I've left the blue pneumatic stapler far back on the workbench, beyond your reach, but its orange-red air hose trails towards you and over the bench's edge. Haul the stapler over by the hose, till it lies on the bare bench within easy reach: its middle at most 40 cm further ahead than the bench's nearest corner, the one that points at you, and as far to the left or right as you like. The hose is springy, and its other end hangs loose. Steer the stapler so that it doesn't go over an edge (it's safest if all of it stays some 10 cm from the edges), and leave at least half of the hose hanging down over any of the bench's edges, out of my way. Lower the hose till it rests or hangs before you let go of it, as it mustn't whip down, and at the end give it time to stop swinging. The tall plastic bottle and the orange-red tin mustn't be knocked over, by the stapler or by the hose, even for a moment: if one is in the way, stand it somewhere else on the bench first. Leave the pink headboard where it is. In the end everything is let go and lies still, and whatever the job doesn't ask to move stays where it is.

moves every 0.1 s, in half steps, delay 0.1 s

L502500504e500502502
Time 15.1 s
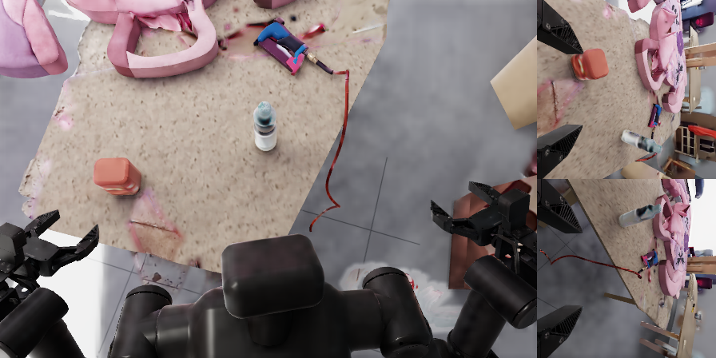C572 R608724316467559573590498543103e600734214 L388726298527559576595498468103e407735198

L506504515502502498500e499506510
L512508534505504495500e500510520
L520510551507506491500e498516530
L530512566509506489500e497520542
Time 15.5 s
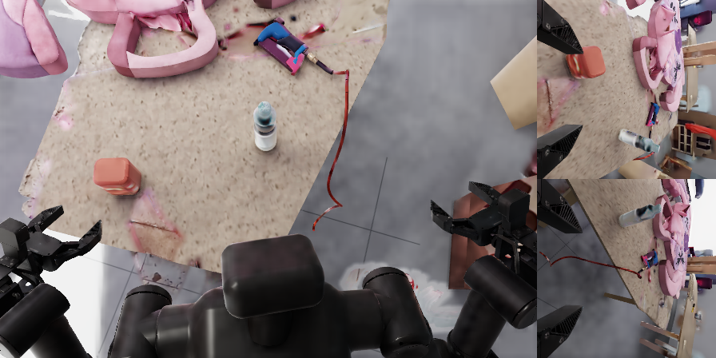C572 R608724316467559573590498543103e600734214 L389728302530556577594496466103e407736201

L543512580510508487500e498522550
L554512591510512487500e497524560
L564508600512514487500e498524568
L580506608512514485500e499522574
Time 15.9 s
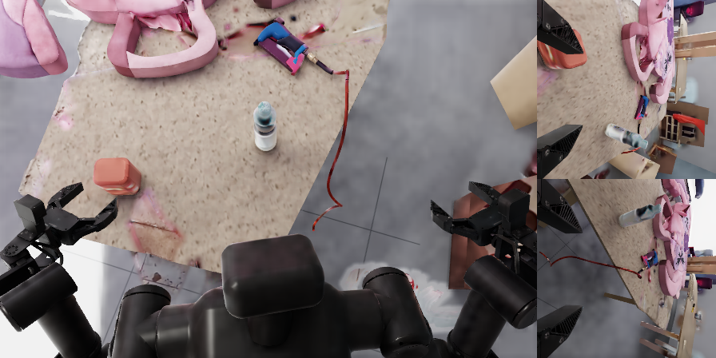C572 R608724316467559573590498543103e600734214 L398731319539548578591490461103e406740211

L593502612510516485500e498518580
L605498611507518489500e498514586
L616494611507518491500e499508591
L628494604507518493500e503504591
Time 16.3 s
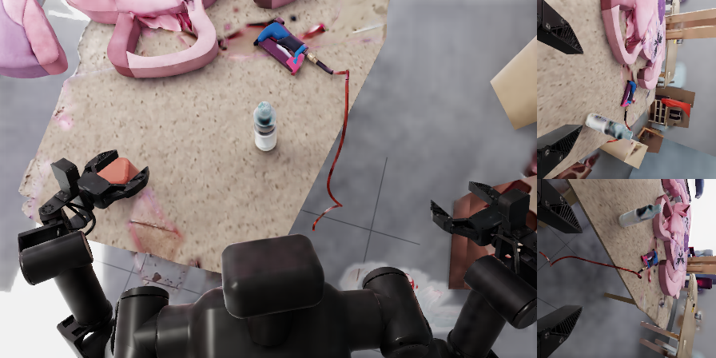C572 R608724316467559573590498543103e600734214 L417732342551540576586484451103e406744227

L636494595504518497500e503498589
L639492585502518500500e503492591
L638494573502518504500e503486589
L636498561501518506500e504482583
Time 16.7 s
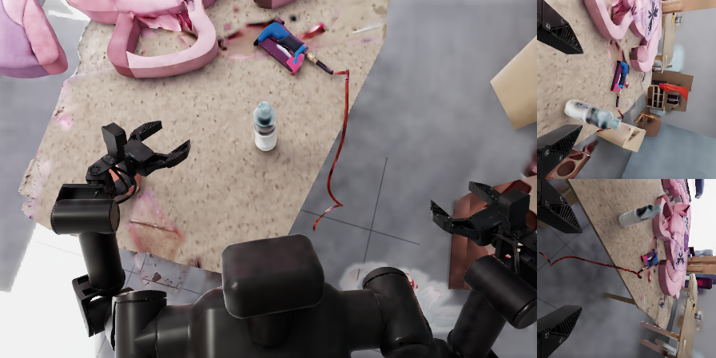C572 R608724316467559573590498543103e600734214 L445733360560538571579484441103e407743245

L629504550501516508500e503478577
L618508540501514512500e503474573
L605514531498512514500e504472569
L592516523498510516500e503472561
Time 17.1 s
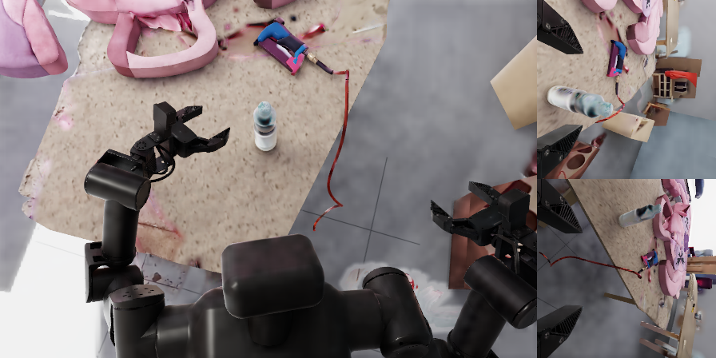C572 R608724316467559573590498543103e600734214 L470735370564542564574488434103e408739259

L576518517500508516500e504472553
L563520514500506516500e503474545
L547520510500506514500e502476536
L535516508501504512500e501480528
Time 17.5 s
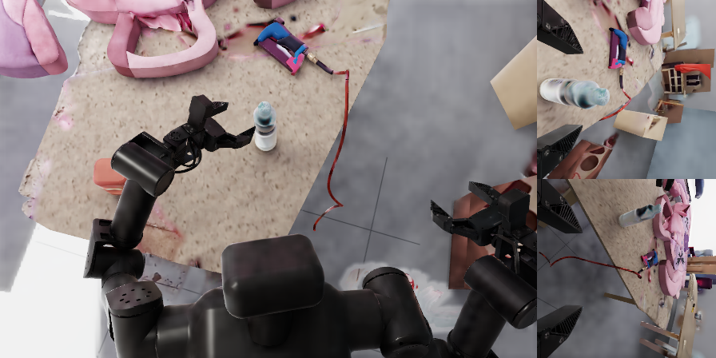C572 R608724316467559573590498543103e600734214 L485740373562550561571496430103e409734269

L521514507501502510500e500486520
L512508503501502506500e501492512
L502502502e500496504
hold
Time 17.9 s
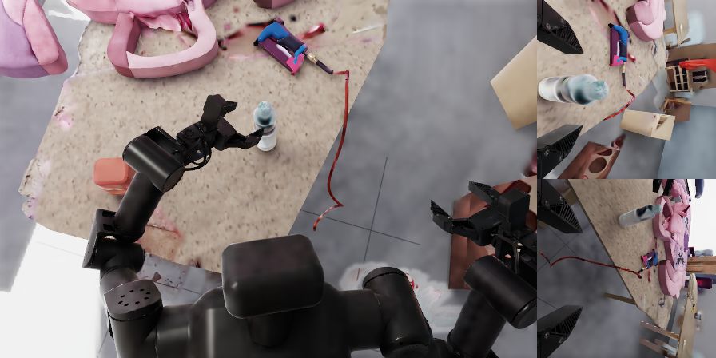C572 R608724316467559573590498543103e600734214 L489742374561553560570500429103e409732273

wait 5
L507506507500500500491
L516512514500500500491
L520516517498500500493
L517510512
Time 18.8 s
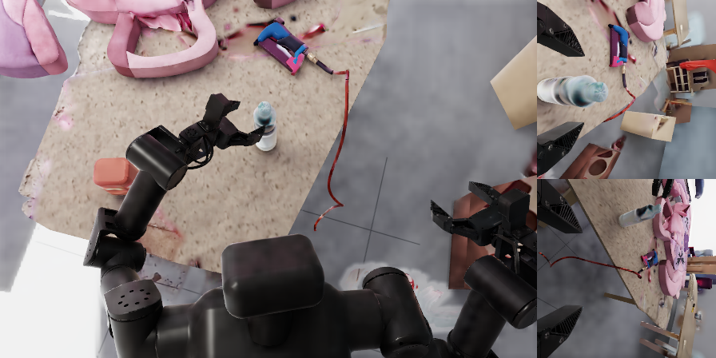C572 R608724316467559573590498543103e600734214 L491744376560553560571500429096e410732274

L517508512500500500489
L518512516500500500490
L522516517500500498492
L520512515
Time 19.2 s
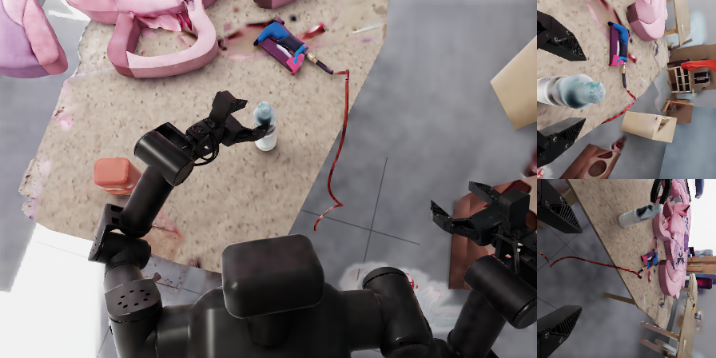C572 R608724316467559573590498543103e600734214 L494746379560553560571500429087e413732276

L521514513498500500492
L518512514500500500493
L518510514500502500494
L511508507498502500460
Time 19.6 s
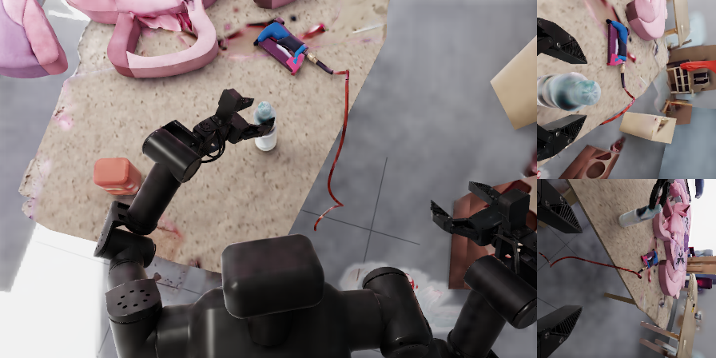C572 R608724316467559573590498543103e600734214 L497749382560553560571500430079e415732278

L506500503500500500460
L502498500500500500460
L498510498498500502465
L498512498498500502466
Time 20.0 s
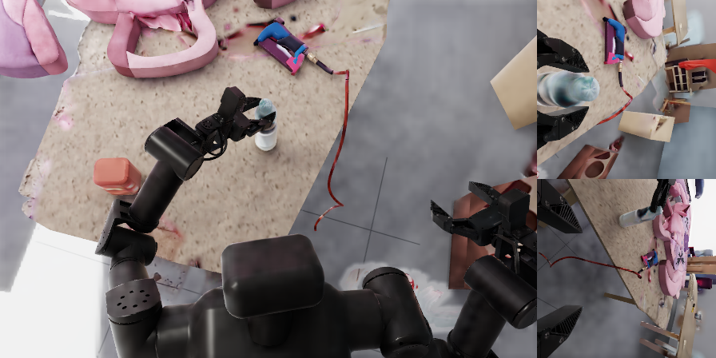C572 R608724316467559573590498543103e600734214 L498748383561552560570500429055e416732279

L497514496498500502468
L497516496498498502469
L497516496496498502470
L497518496496500502471
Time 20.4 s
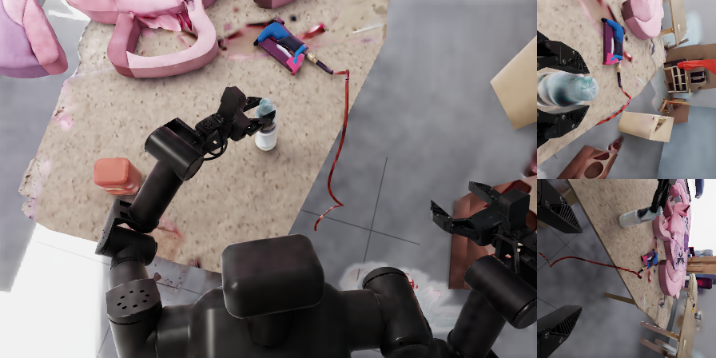C572 R608724316467559573590498543103e600734214 L498747383560551561571501429051e416732279

L497518494496500502472
L497518494
L497520496
L497520496
L497520494
L497496494
L497474494
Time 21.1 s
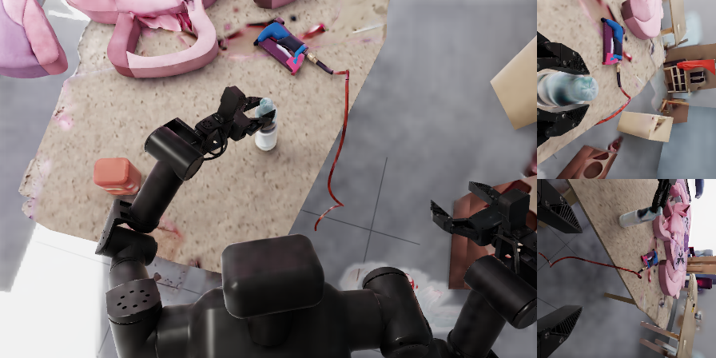C572 R608724316467559573590498543103e600734214 L498747383561552561571500429048e417732279

L498458498
L500450502500500500480
L503458504502500498485
L505466509506500497485
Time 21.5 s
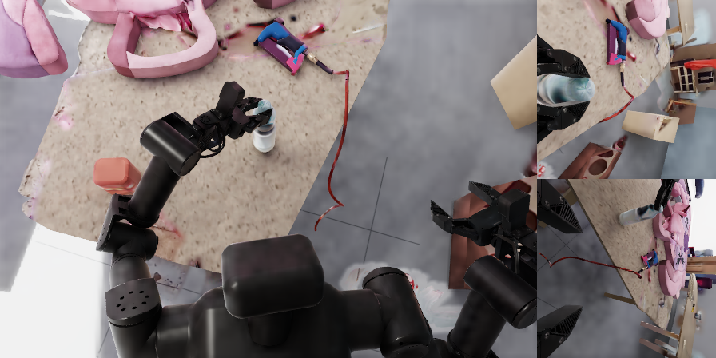C572 R608724316467559573590498543103e600734214 L497742382559555559571499429037e417730282

L506484503504500498485
L504486502
L504490502
L504488502
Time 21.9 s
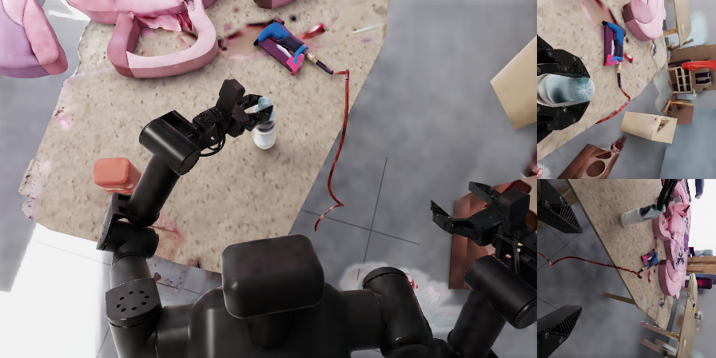C572 R608724316467559573590498543103e600734214 L497741382559554560571500430037e418729282

L504490502
L502492500
L502494500
hold
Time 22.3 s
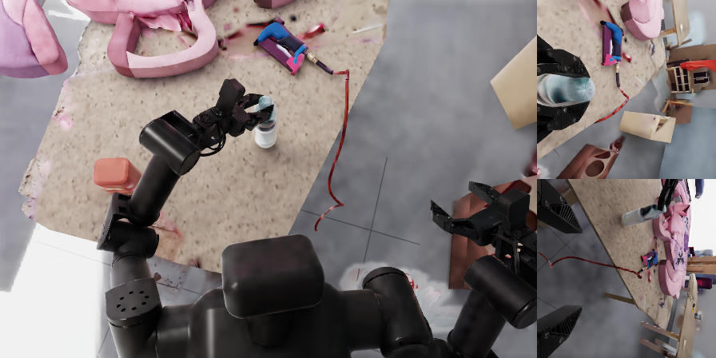C572 R608724316467559573590498543103e600734214 L498740382560554560571500429037e418729282

hold
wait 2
L471506505498498498490e483500490
L398522514497494494490e446500465
L304538519495486493490e403496432
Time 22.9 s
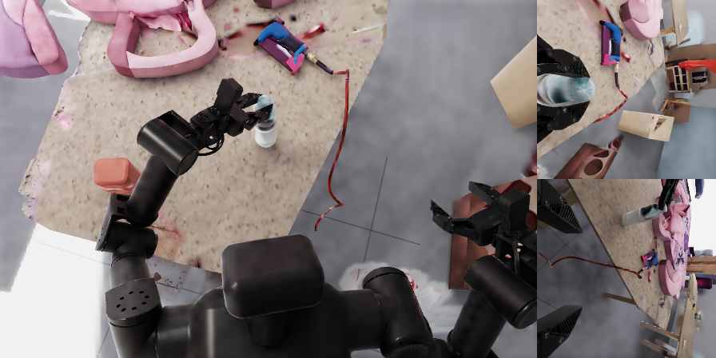C572 R608724316467559573590498543103e600734214 L495739383561552560570498429037e414729280

L237544511496482502490e380482407
L232526488499486506490e381466401
L274508473501492510490e402458412
L352504474501496510490e439466440
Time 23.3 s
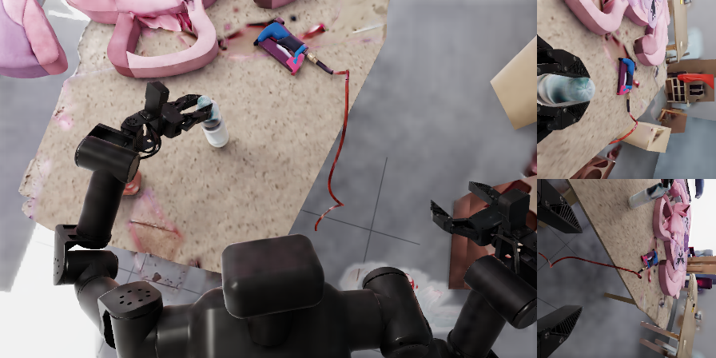C572 R608724316467559573590498543103e600734214 L449742383557551564575498434037e395725265

L437504486e475484473
L487508492
L498506496
L498504498
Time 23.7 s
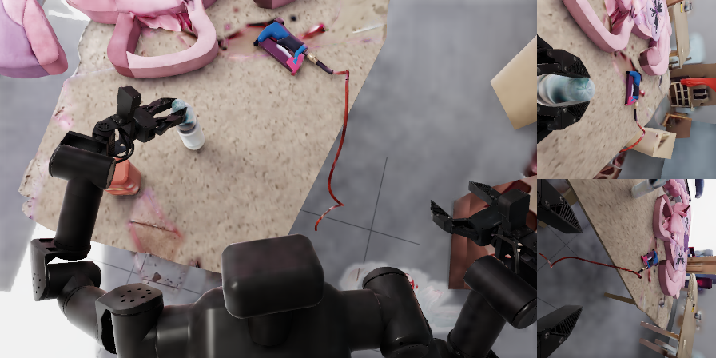C572 R608724316467559573590498543103e600734214 L436742381555553565576501435037e388722259

hold
L498504498
L498506498
L500506500
L500506500
L500508500
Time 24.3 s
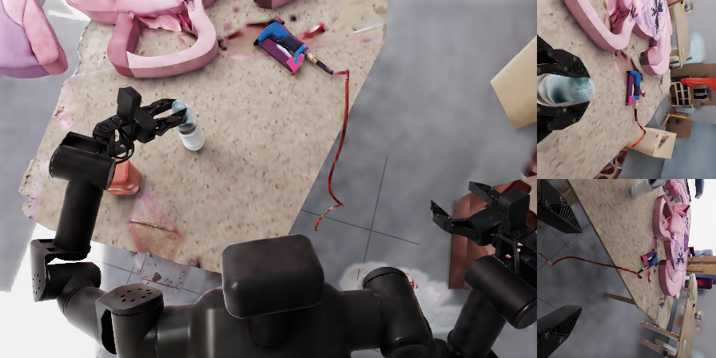C572 R608724316467559573590498543103e600734214 L436743381555553565576500435037e388722258

L500510500
L500510500
L500510498
L500508498498498500490
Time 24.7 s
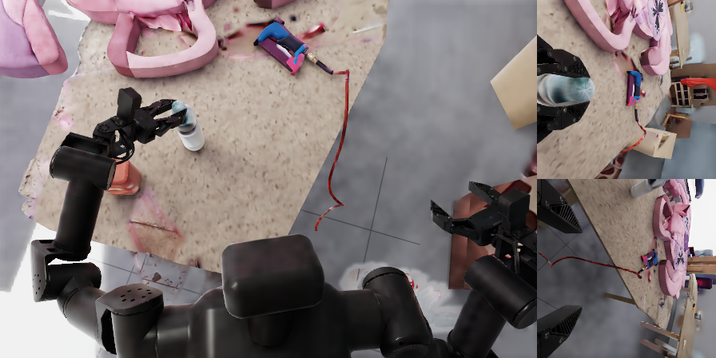C572 R608724316467559573590498543103e600734214 L436744381555553565576501435037e388722258

L500508500
L502506500
L502506500
L502508500
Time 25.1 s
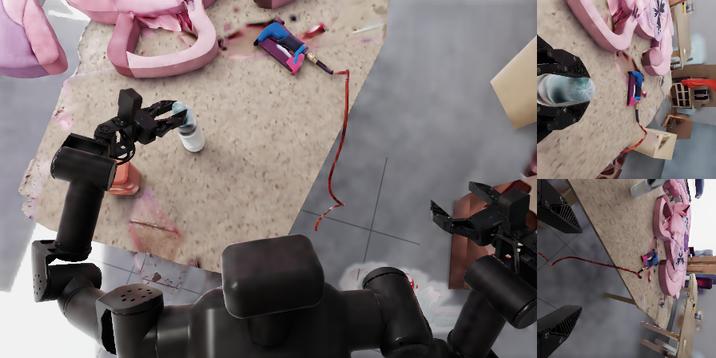C572 R608724316467559573590498543103e600734214 L436745380554553565577500436037e388722258

L500510500
L500510500
L500512498
L500514498
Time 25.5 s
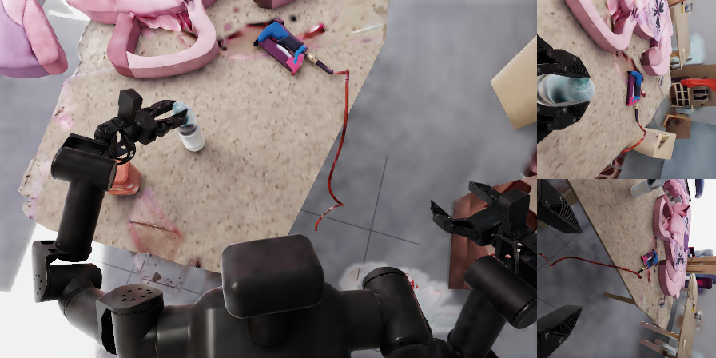C572 R608724316467559573590498543103e600734214 L436745381555553565577500436037e389723258

L500516498
L498518498
L498520498
L500500500500500500490
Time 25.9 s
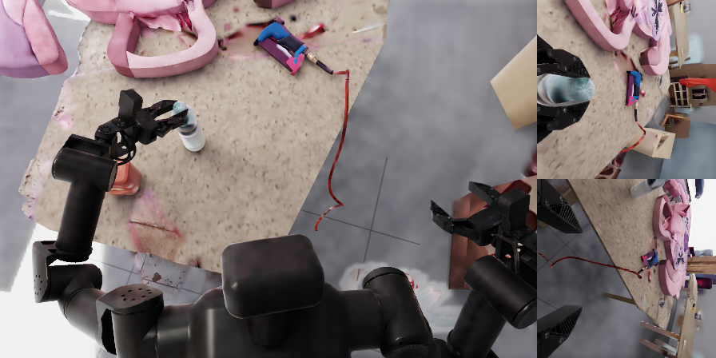C572 R608724316467559573590498543103e600734214 L436745381555552565576501435037e389723258

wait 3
L500506500
L500508500
L500508500
L500508500
L500510500
L500512500
L500514498
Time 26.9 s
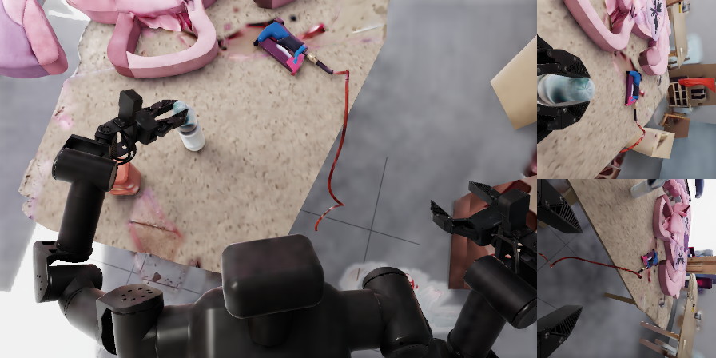C572 R608724316467559573590498543103e600734214 L436745381555551566576501435037e389723257

L500500500
L500500500500500500490
hold
hold
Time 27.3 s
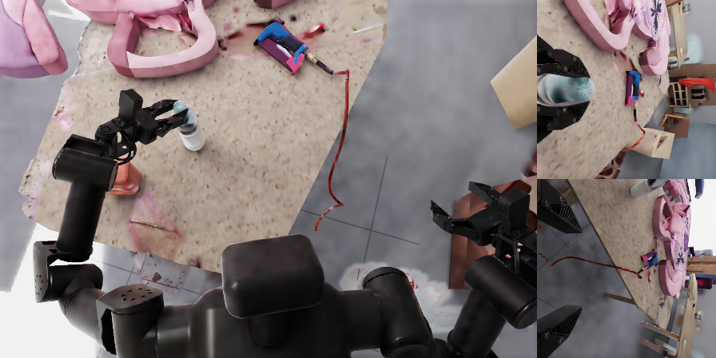C572 R608724316467559573590498543103e600734214 L436745381555551566576501435037e389723258

L500502500500500500540
L500502500500500500540
L500502498500500500540
L500502498500500500532
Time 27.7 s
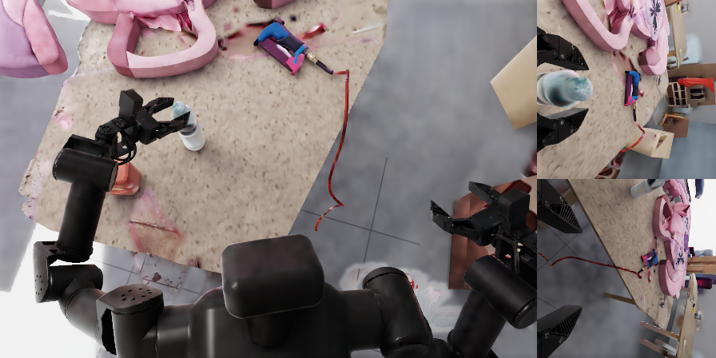C572 R608724316467559573590498543103e600734214 L437745381555551566576501435067e389723257

L500502500500500500519
L500500500500500500510
hold
hold
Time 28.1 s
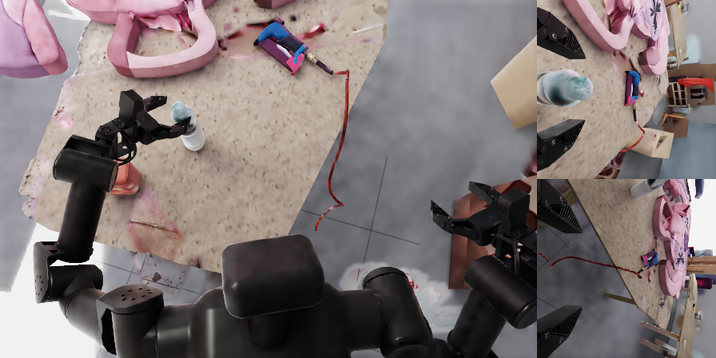C572 R608724316467559573590498543103e600734214 L437745381555551566576501435092e389723257

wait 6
L493500495e497498496
L470500478498504500500e486492480
L443496457498508500500e473484460
L417492438498510502500e463472443
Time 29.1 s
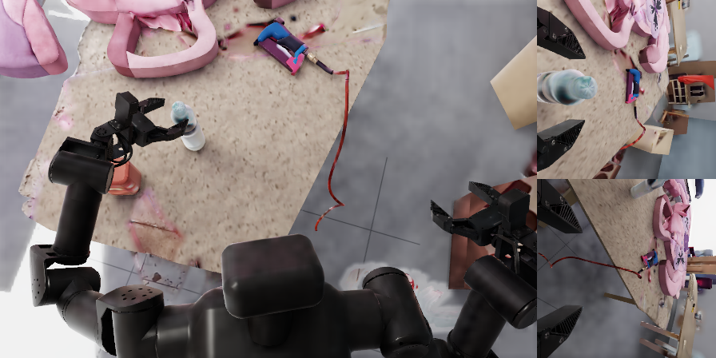C572 R608724316467559573590498543103e600734214 L434744378558551564574500433092e387722254

L405488418495514505500e456460432
L405480404493520509500e454446430
L414470395492526515500e456436434
L429464391490530519500e461428443
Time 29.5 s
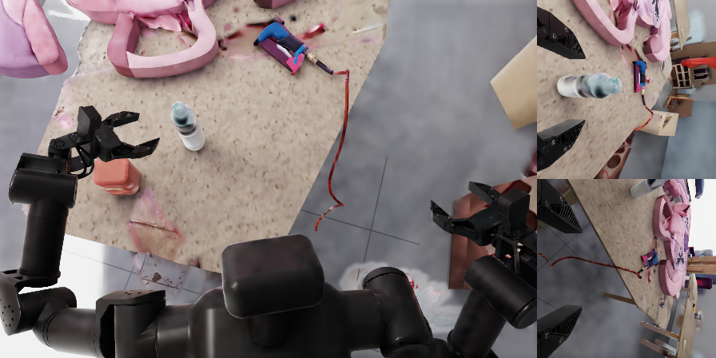C572 R608724316467559573590498543103e600734214 L417739360565554554564501423092e379714242

L448460395490532519500e465424454
L465462403490534519500e474426467
L480470417488532519500e480434480
L487478438488524515500e487448490
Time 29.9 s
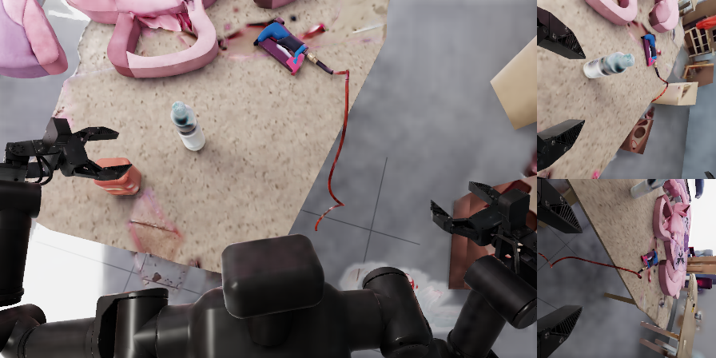C572 R608724316467559573590498543103e600734214 L408730339568566533543502410092e372700234

L494486463493514509500e493468495
L498496486498506504500e498488498
L500502496
hold
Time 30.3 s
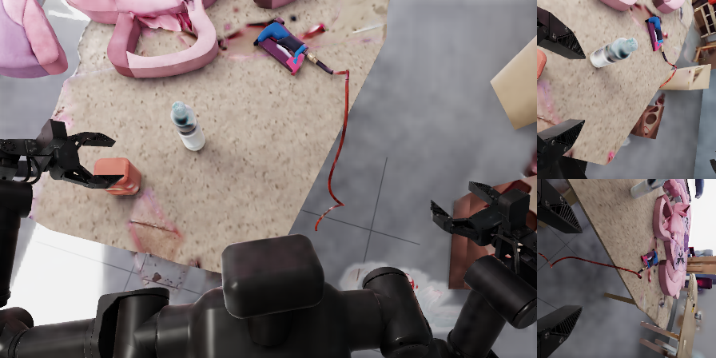C572 R608724316467559573590498543103e600734214 L407727333567570524534500406092e371694233

hold
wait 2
R500502504e500502502
R502504516502500504500e499506510
R502510536505502511500e499512522
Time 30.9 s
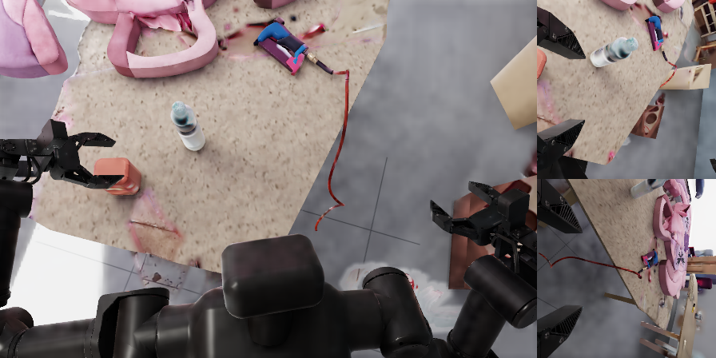C572 R608725316467559573590498543103e600735215 L407727333567570524534500406092e371694233

R501514557508502515500e498516534
R497520572508502519500e496520546
R491526588507502523500e497522558
R481528605509500525500e496522568
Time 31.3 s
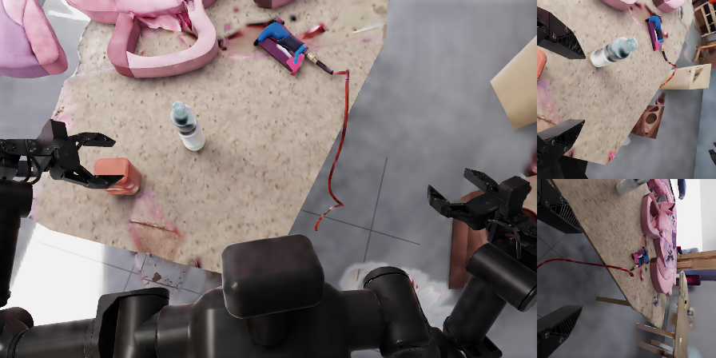C572 R608728329462551577591506541103e599738222 L407727333567570524534500406092e371694233

R474532618507500527500e493522576
R463536626505502527500e494518584
R447538637503502527500e491514590
R435542639499500524500e491508596
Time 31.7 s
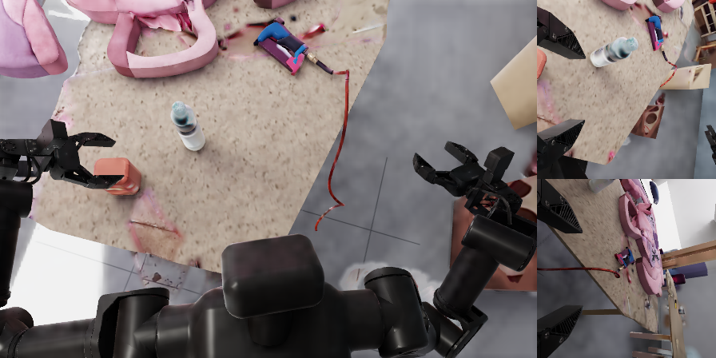C572 R603736353456540580590522539103e598742238 L407727333567570524534500406092e371694233

R423542640495500522500e490500600
R413544637492500519500e490494602
R408546630488500515500e488486601
R407548622485502510500e488478599
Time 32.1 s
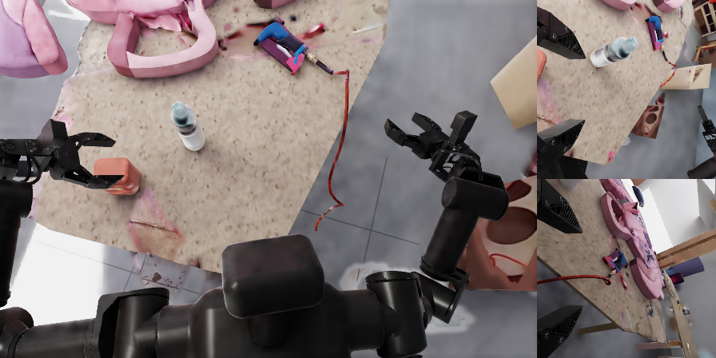C572 R587746381452537579586536535103e596742256 L407727333567570524534500406092e371694233

R410548610483502504500e489472595
R418548597482504498500e487466591
R429548584481506494500e488462585
R443548572479506491500e489458577
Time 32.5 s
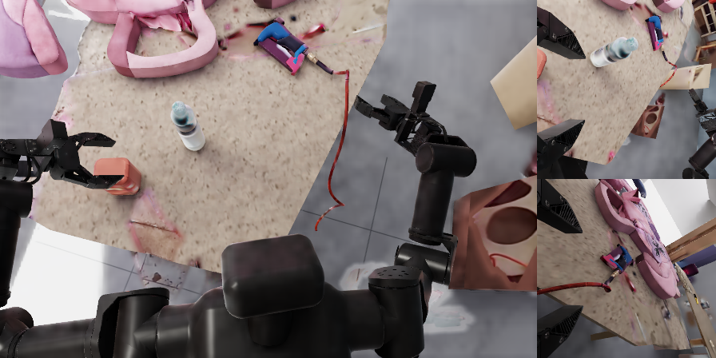C572 R571758402454547575587542526103e593736274 L407727333567570524534500406092e371694233

R461548560479508487500e489458571
R480542548482510484500e489458561
R493536537484510482500e492460551
R506530531486510482500e493462543
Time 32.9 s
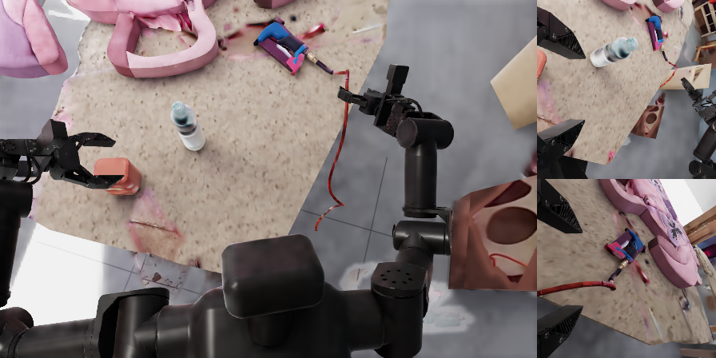C572 R564769413464562570592537514103e591729287 L407727333567570524534500406092e371694233

R513524524488510484500e493466537
R516518516490510487500e495472528
R517512512493506489500e498480520
R511504507497504494500e499486512
